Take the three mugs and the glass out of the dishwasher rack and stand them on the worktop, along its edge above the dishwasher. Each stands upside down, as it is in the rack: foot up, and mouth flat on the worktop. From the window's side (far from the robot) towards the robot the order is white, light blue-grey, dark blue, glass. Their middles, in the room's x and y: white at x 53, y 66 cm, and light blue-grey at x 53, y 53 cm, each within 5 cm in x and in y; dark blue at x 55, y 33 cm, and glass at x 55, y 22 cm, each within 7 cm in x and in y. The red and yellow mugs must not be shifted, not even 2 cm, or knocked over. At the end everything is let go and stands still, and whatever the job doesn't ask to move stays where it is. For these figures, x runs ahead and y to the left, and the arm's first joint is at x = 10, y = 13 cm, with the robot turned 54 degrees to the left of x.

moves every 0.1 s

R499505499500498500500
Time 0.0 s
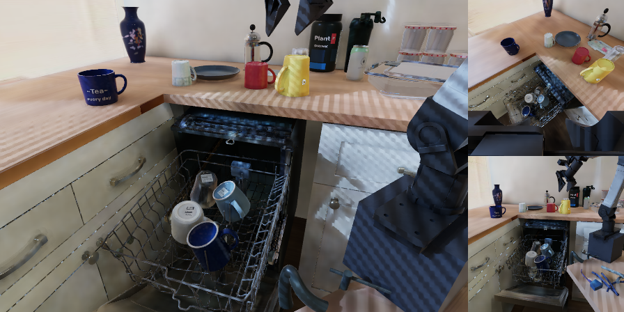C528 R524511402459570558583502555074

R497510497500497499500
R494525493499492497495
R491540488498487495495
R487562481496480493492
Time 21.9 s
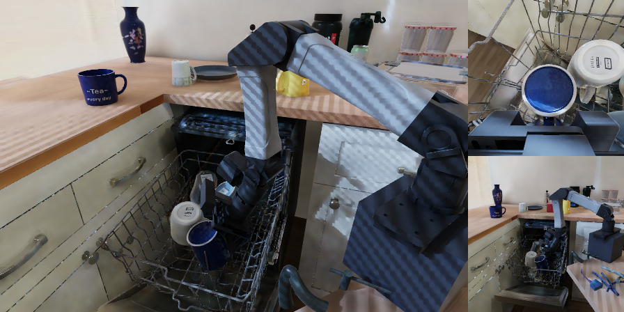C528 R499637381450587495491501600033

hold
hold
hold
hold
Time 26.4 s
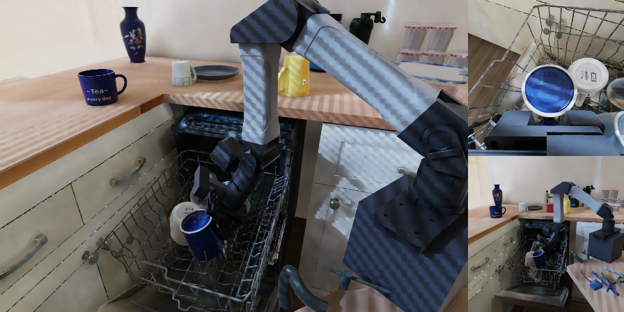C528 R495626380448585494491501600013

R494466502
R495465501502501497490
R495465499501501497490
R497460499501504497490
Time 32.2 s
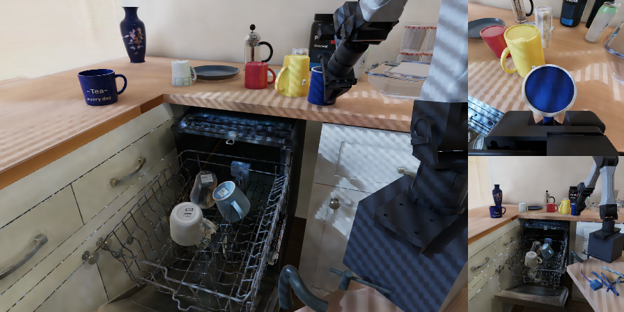C528 R567558444500566575600496503013

R491507494499493501490
R492508493498494501490
R492509492497494501490
R492510492497494501490
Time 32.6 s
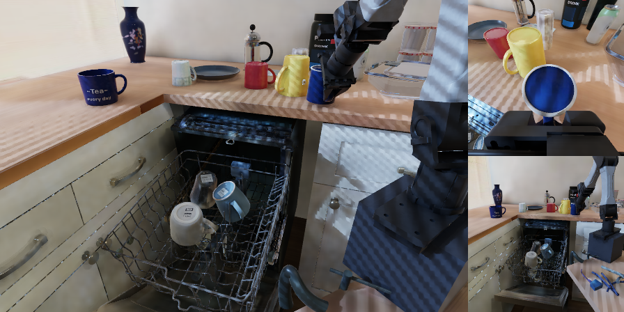C528 R566558444499565576600497504013

R493509492497495501490
R495509492497496500490
R497507493498498500490
R499505495
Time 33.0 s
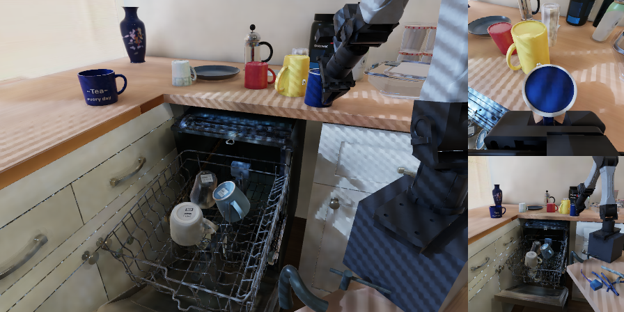C528 R565559443496566575600497508013

R500502498
R500502498
R500502498
R500502498
R501502498
R500502498
R501502498
R501502498
R501502498
R500502498
R500501498
R500501498
R500501498
R500501498
R500502498
R501502498499500500521
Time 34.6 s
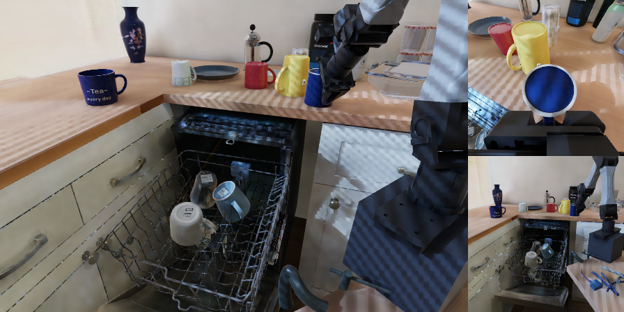C528 R565560443495566575600497508013

R501501498499500500521
R501498496499500500520
R501496493
R501487486
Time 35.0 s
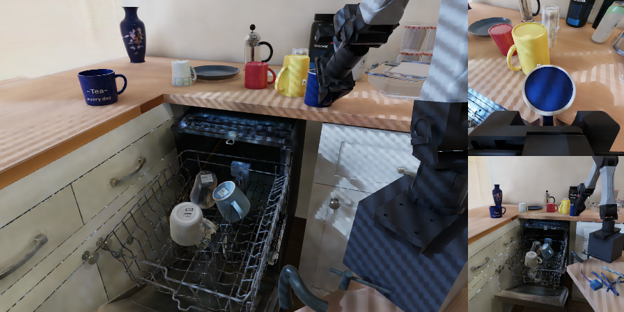C528 R565559443496566575600497508033

R502478480
R503466472
R504461468
R499470464495497498500
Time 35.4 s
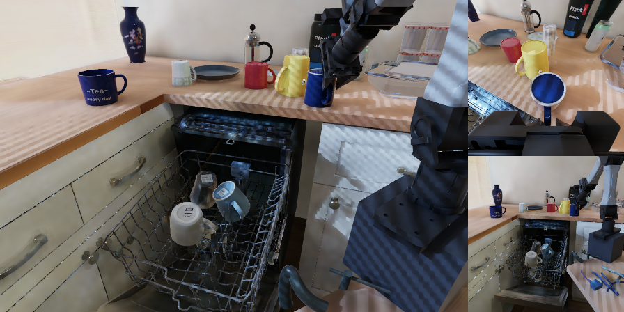C528 R565546438495561579600497508033

R495481462493494497500
R485499462491487493507
R476510461490481490507
R465515461490474487538
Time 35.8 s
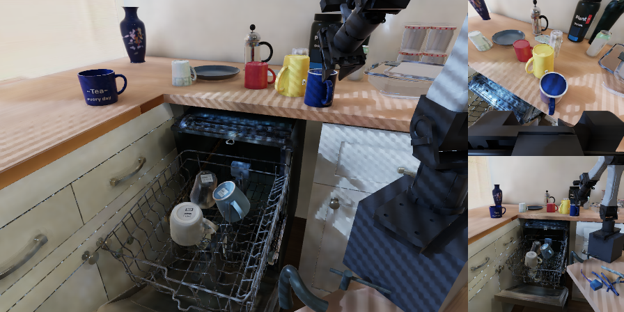C528 R563541432492562578599493515041

R460513461492469486533
R457509461494466484521
R456507460495463483500
R455507460495462482500
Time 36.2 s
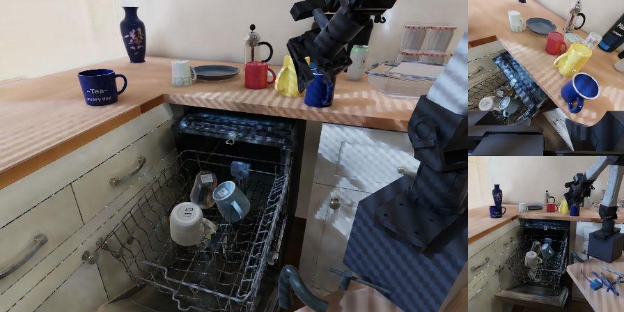C528 R549544423478566571588482544075

R456509459495462482500
R456513461495462481500
R455516463496462481500
R453520469496463481500
